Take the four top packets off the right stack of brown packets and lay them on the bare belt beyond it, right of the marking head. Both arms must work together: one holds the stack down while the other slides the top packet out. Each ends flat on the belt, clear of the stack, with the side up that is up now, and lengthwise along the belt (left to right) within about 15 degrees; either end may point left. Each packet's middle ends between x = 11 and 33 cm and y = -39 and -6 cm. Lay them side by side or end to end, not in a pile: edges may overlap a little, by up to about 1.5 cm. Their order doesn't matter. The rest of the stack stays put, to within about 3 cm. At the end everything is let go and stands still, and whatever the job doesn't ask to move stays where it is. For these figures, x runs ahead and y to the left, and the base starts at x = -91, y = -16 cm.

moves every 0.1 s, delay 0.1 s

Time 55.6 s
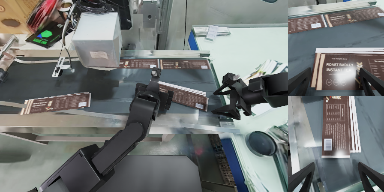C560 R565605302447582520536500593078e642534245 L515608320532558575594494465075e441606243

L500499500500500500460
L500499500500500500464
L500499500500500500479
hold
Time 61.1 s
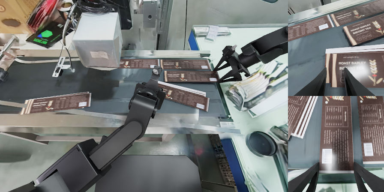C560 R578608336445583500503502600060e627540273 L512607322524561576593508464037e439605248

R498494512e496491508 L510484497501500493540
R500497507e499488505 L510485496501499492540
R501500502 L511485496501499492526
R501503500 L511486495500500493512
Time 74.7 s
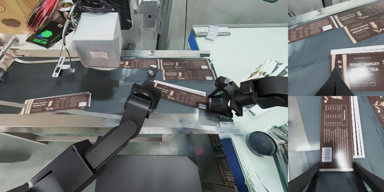C560 R563610304447582521535499594060e640544244 L508609324525557578593510463000e435604247

hold
hold
hold
R504495499
R509491499
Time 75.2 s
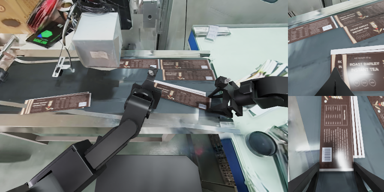C560 R563610304447582521535499594060e640544244 L508609324525557578593510463000e435604247

R512489512
R514487527
R510487541502502499500
R504490544
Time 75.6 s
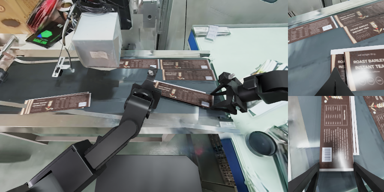C560 R565607307447583518533501594060e640543246 L508609324525557578593510464000e435604247

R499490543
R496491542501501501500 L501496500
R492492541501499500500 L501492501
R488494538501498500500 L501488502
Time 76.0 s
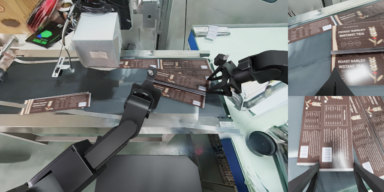C560 R563604322446582519532499595058e635546255 L508609324524558578593510464000e434604247

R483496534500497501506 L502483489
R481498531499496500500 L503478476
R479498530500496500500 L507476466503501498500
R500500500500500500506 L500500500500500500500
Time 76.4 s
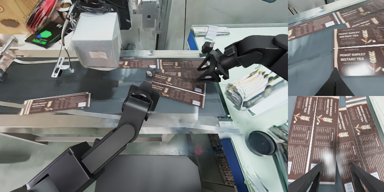C559 R554600337445582514523499597053e629548272 L505606321519560578594512467000e435603245

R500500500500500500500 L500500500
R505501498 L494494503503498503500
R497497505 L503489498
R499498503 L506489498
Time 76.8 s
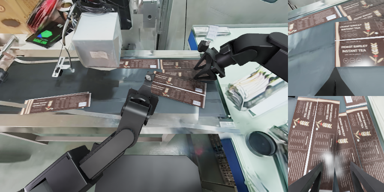C560 R553602334444582514523500597049e626550270 L503609317519562576593514466000e433605243

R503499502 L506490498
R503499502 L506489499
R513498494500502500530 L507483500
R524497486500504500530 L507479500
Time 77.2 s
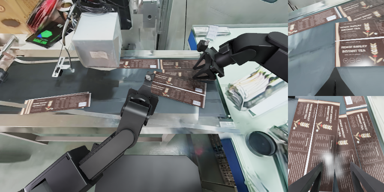C560 R553602335444582514523500597055e627550269 L503609317519562576593514466000e433605243

R534498478500505499518 L506480502
R533499472500504499500 L506480504503501498500
R527494474501503501500 L506482505503501498500
R523495477501502501500 L513482512503500496540
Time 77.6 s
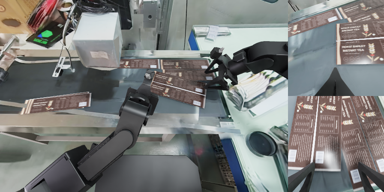C560 R564604326446583516529501596077e633546260 L503606316519562576593513466000e433605244

R523499479501503500500 L519483519502500494540
R513504487 L527483527502500492540
R504506494 L527488533502499492540
R499502500 L520492525501499494540
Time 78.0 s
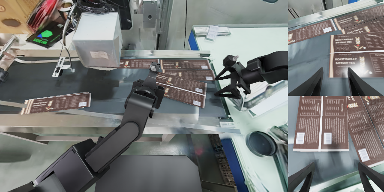C560 R572605320447583518532500595077e638543252 L510602321524560576594507465050e439605248

R498500500 L520493525500499494540
R498498500 L522493526500499493526
R498497500 L521490526501498494512
R499497501 L518490521501499495500
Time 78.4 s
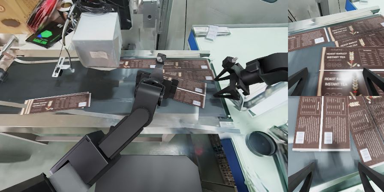C560 R572606319447583518532500595077e638543252 L518602329528559576594499466098e446604253

R499497501 L515493519501499495500
L512492516501500496500
L508496510
L505500507
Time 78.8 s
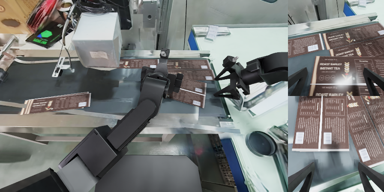C560 R572606320447583518532500595077e638543251 L522602334530557576594495467099e451604256

L504503505
L504502503e499497507
L504501503e498496507
L504501503
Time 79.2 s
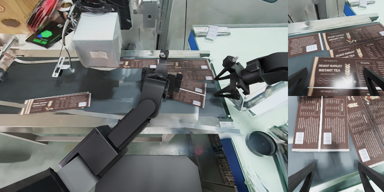C560 R572606320447583518532500595077e638544251 L523604335530557576594493468099e451604256

L501501505
L501501504
L501501503
L502500502
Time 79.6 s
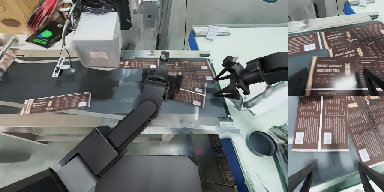C560 R572606320447583518532500595077e638544251 L523606335530557577594493467099e450604256

L502499502
L502498502
L502497502
L502497502
L502497502
L502497501
L501497502
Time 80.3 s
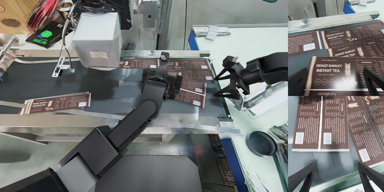C560 R572606320447582518532500595077e638544251 L523606335531557576594493467099e450604256

L500496502
L500497502
L500498501
hold
